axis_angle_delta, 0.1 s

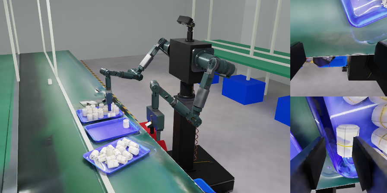R 551 -207 91, 0 0 -100, -18 -98 0, 29. L 427 419 153, -1 -1 -100, 2 -100 1, 80. Camera 950 1675 884, -32 -88 -34, -94 35 0

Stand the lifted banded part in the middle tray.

right position: 0.0 -1.4 -1.0; rotation: -0.49 -0.36 -0.79 0.2; gripper: 2.8
left rotation: 0.29 -0.92 0.27 0.1
